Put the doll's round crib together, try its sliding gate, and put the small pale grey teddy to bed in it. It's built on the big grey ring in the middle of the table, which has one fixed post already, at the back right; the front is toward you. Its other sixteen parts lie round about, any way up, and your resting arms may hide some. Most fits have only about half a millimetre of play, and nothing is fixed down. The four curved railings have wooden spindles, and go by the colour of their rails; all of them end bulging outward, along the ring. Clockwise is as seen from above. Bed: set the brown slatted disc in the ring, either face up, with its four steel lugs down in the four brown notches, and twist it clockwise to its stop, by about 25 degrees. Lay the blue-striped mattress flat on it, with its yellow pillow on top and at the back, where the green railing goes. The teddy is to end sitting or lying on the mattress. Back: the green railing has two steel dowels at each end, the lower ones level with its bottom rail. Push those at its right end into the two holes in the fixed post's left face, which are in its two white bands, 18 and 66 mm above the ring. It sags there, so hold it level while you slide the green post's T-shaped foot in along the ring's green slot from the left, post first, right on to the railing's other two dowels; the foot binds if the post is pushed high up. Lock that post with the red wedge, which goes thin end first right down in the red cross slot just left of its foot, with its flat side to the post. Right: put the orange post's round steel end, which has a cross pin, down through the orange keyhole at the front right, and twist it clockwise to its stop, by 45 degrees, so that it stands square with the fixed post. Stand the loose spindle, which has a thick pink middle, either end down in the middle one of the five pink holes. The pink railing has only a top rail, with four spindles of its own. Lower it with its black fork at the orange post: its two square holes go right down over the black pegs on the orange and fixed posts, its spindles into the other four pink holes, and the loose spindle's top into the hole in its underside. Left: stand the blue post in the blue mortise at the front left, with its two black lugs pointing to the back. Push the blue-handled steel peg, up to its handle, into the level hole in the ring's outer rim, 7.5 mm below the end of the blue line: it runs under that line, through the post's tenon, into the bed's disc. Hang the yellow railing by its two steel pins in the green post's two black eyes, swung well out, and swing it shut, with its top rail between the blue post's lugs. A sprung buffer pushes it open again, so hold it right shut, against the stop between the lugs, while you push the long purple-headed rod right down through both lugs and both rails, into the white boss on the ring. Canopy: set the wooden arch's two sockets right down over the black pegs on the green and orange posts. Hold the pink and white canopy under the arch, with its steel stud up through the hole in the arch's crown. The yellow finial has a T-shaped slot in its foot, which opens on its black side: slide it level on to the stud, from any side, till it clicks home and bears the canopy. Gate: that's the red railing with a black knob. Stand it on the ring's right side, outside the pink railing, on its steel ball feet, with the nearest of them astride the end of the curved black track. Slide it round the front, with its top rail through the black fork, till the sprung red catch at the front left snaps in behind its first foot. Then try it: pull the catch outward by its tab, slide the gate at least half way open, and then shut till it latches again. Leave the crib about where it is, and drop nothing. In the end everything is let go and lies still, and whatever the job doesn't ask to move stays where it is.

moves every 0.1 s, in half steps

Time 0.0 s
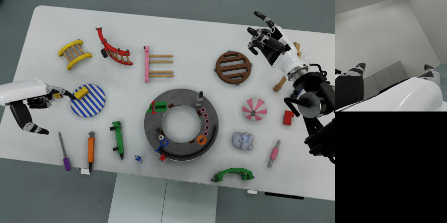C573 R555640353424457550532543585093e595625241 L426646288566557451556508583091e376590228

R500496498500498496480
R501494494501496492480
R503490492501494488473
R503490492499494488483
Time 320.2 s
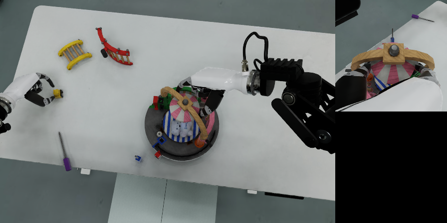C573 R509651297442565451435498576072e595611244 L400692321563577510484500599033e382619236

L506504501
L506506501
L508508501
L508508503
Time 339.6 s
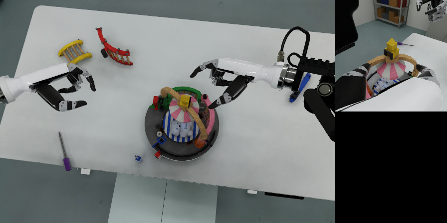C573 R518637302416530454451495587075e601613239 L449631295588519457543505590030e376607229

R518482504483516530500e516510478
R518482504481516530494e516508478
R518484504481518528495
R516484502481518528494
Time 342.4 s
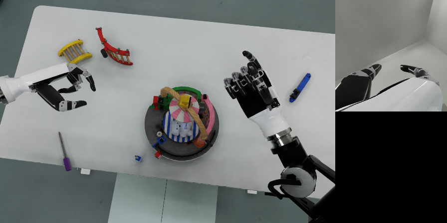C573 R539609308461417541500545589031e609629215 L449631295588519457543505590030e376607229

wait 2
R500504504e498502500
R509512511494502503500e498504500
R520526524487504507500e498508498
R530542535479506512500e496512496
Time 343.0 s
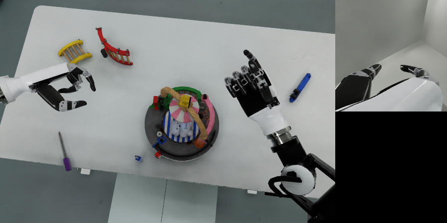C573 R541613311465419547500550586031e609630215 L449631295588519457543505590030e376607229

R541556544472508517500e494516497
R549566547468510519500e493518495
R555578547464512524500e491520495
R559590546459512530500e489524493
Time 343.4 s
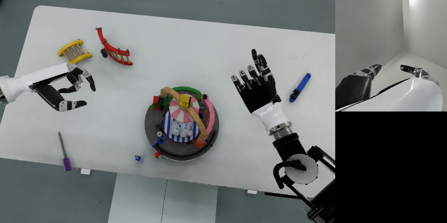C573 R551628320481429568495570571031e607634214 L449631295588519457543505590030e376607229

R560600542457512536500e489526491
R564604536458514540500e487528489
R563610526456514544500e487528487
R560612518457514550500e485528485
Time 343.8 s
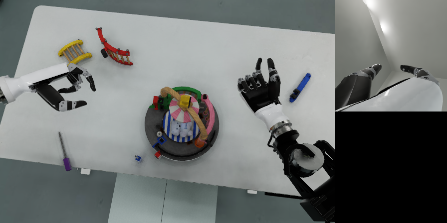C573 R564650327507452588476584548031e605639212 L449631295588519457543505590030e376607229

R557610510459514556500e485530485
R555606503462516560500e482530484
R552602497466518564500e482528484
R549594491470520565500e482528482
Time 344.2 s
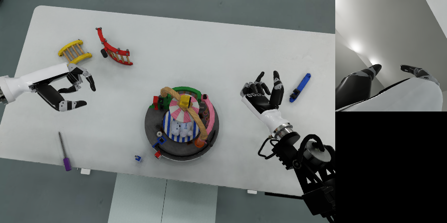C573 R574671326532486594443576531031e601644209 L449631295588519457543505590030e376607229

R549586487474522565500e480528480
R549576483478524566500e480526480
R548570481482526564500e482524480
R552562481488528561500e482522482
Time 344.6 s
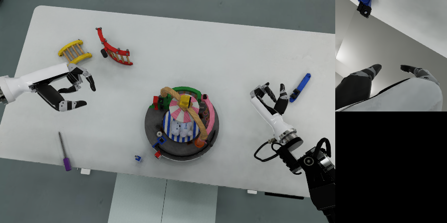C573 R582686323546518587418547534031e598649205 L449631295588519457543505590030e376607229

R552554479492528557500e482520482
R554548479495528553500e482518482
R552542479497528547500e484516483
R550540477498526540500e485514485
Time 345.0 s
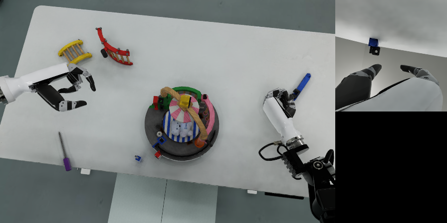C573 R591695319552538576415517550031e595653202 L449631295588519457543505590030e376607229

R544532478499522534500e487512487
R538528480499520528500e489510489
R529520487500516520500e493506493
R517512492501508510500e496504496
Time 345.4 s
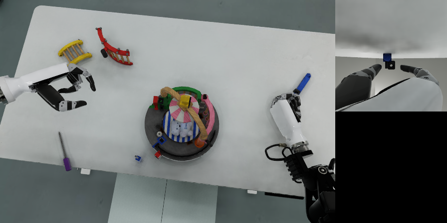C573 R597699316553548570420502560031e593654200 L449631295588519457543505590030e376607229

R510506495e498502498
R504502498
hold
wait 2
R509508507
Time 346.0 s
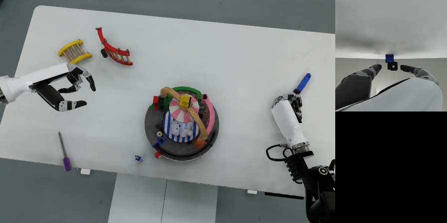C573 R598700316553548570420501560031e593655201 L449631295588519457543505590030e376607229

R513512513
R512510517
R505506512
R505504510
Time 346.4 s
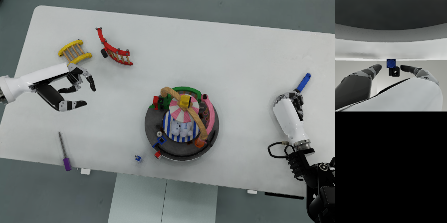C573 R601702318553548569420501560031e592655204 L449631295588519457543505590030e376607229

R505506510
R507506511
R505504510
R503502508
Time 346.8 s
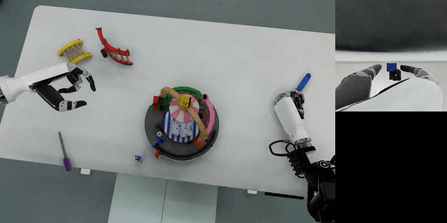C573 R602703319553548569420501561031e592655206 L449631295588519457543505590030e376607229

R501502506
R500502504500498502490
R498500502500498500490
hold
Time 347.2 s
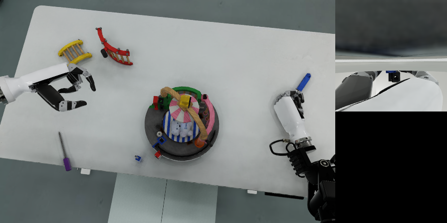C573 R602703320553548570420501560021e591655207 L449631295588519457543505590030e376607229

hold
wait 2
R500500502
R500502502
R502502500500500500480
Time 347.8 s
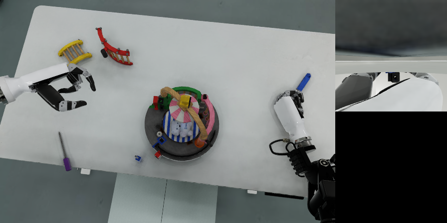C573 R602704320553548570420501560018e591654207 L449631295588519457543505590030e376607229

R500500500500500502480
R500500500500500502489
R500500500500500500489
R500500500500500500489
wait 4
R500480500
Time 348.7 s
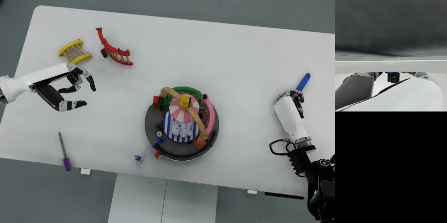C573 R602703320552549570420501560014e592654207 L449631295588519457543505590030e376607229

R500460500
R504468500
R506490497
R504502498
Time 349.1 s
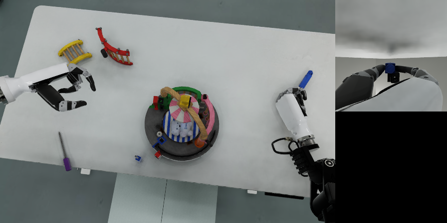C573 R602699320552548570420500560014e593654205 L449631295588519457543505590030e376607229

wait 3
R504498500500500496490e502498498
R508494499499500486490e506496499
R512488501497498474490e512490499
R516478502498494460490e518484498
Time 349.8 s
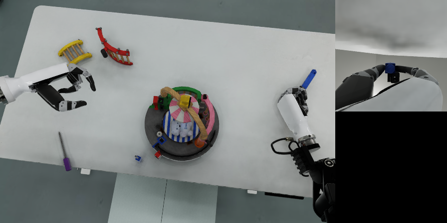C573 R604697320558542570420512559014e595652205 L449631295588519457543505590030e376607229

R523464506501492448490e522480500
R525448510504492439490e526474499
R521432510507492433490e530470499
R513414511513490428490e532466497
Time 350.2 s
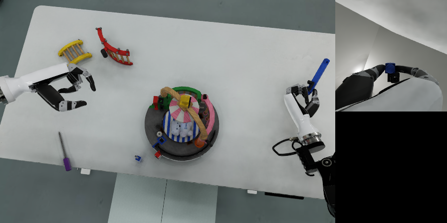C573 R610686322566511574430545556014e600647204 L449631295588519457543505590030e376607229

R501398508521486424490e532462497
R486388503525484423490e534460497
R466380497529482425490e532456495
R443378490535478428490e530454495
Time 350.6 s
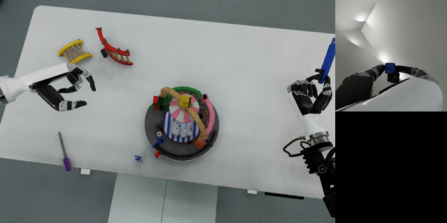C573 R606663322549462578455566560014e606639203 L449631295588519457543505590030e376607229

R423382477538472434490e528454495
R408392465538470440490e525454493
R399404452539468446490e523454492
R394420440536464452490e521456492
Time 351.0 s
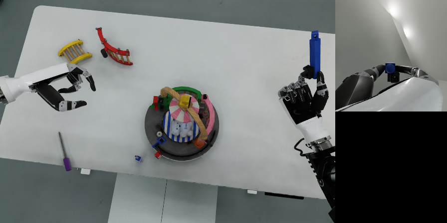C573 R587641315509428569468564570014e611631202 L449631295588519457543505590030e376607229

R399436432532464461490e517458490
R409450429527466469490e515464490
R419464432524470476490e511468493
R436474438518474482490e510474495
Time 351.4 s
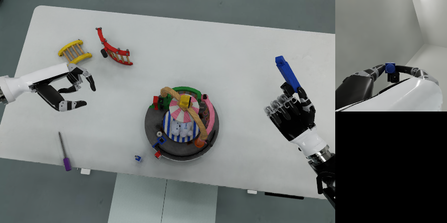C573 R569631302478418552464557574014e614624201 L449631295588519457543505590030e376607229

R453484452513480489490e506480495
R473490470507488493490e504488498
R489496489e502494498
R498498498
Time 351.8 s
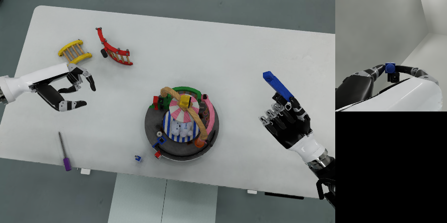C573 R565629297471416547461555574014e615622200 L449631295588519457543505590030e376607229

hold
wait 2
R494498499502498498490e500500502
R480492498506494495490e499502508
R459486496511490493490e498504516
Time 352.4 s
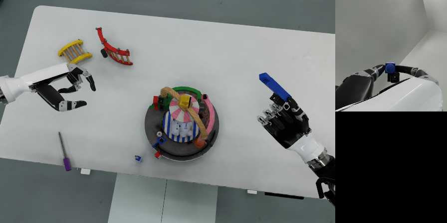C573 R562628296467416544461554574014e614622201 L449631295588519457543505590030e376607229

R439478494515484490490e497508526
R423470490521478486490e493508535
R406466483526474481490e492506543
R393466476532470479490e489504553
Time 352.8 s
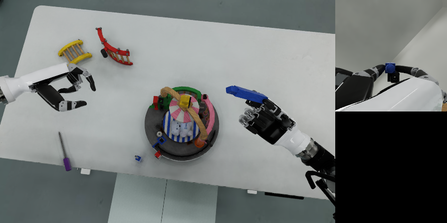C573 R545623294451416524455547576014e613623208 L449631295588519457543505590030e376607229

R384464469536466474490e486500560
R379466460541464472490e482494566
R377474450545462467490e479486570
R378482442549460465490e475478575
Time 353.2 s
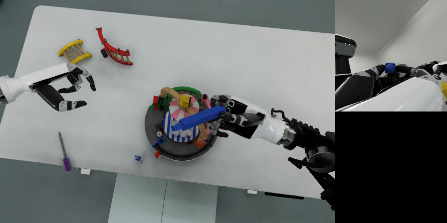C573 R520618284432428485445537575014e610621221 L449631295588519457543505590031e376607229

R385492435555460462490e471470575
R393504432558460460490e467460576
R405516433560460458490e463450572
R420526438564460458490e458442568
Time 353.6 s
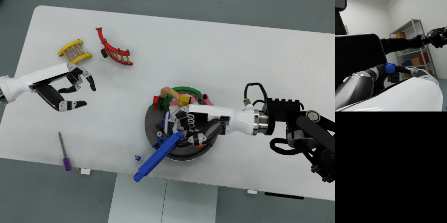C573 R501619272426461446435526571014e604614234 L449631295588519457543505590031e376607229

R434536446566462457490e454436561
R450544459566462457490e451430553
R465548469564464458490e450426545
R478548484562466458490e449424535
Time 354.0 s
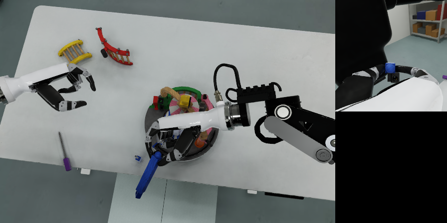C573 R490631262442521421423517561014e594599245 L449631295588519457543505590031e376607229

R490544497560470460490e450426525
R497538510557472464490e451430517
R504530518553474467490e455434510
R508524523547478469490e458442504
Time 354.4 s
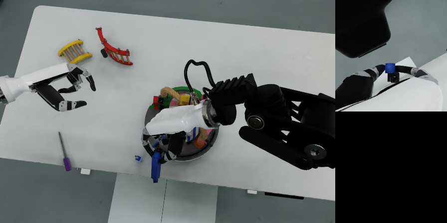C573 R490639263468564430416516552014e585586248 L449631295588519457543505590031e376607229

R509516525542482474490e464450500
R508510521532484479490e470460499
R506504516523488484490e476472498
R503502510513494491490e486484499
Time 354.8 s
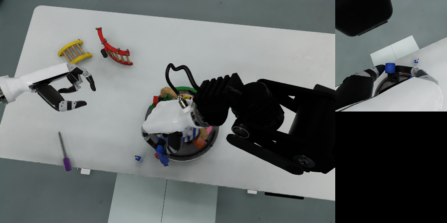C573 R492641267484580442414517548014e580578248 L449631295588519457543505590031e376607229

R500502504506498497490e494492499
hold
hold
hold
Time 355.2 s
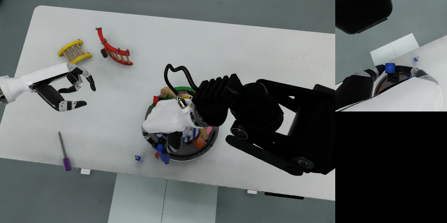C573 R492642267485581444414517548014e580577248 L449631295588519457543505590031e376607230

hold
L510508495e500502502
L539532484498502498500e505512508
L575558465494508497500e510526515
L607566441493512493500e514536523
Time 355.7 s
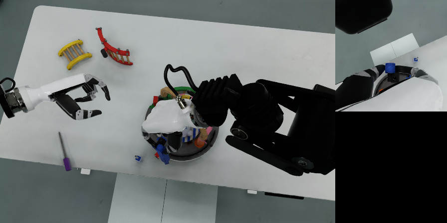C573 R492642267485581444414517548014e580577248 L458640290588517455544507589031e377610231

L625558423493512487500e518540524
L626544409490512485500e520540524
L613526406492512485500e520538524
L591510419493510487500e518530518
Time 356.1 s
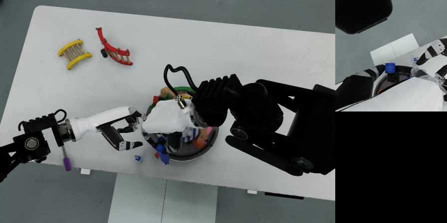C573 R492642267485581444414517548014e579577248 L480650274585507449551509586031e381617235

L555500446495506490500e513520513
L524496478499504494500e507508505
L508498495
hold
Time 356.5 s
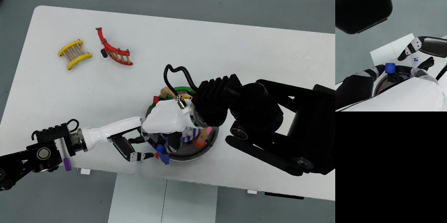C573 R492642267485581444414517548014e579577248 L485651269584503447553508584031e382619237

hold
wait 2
L504498498500500500506
L508498495500500500506
L509500493
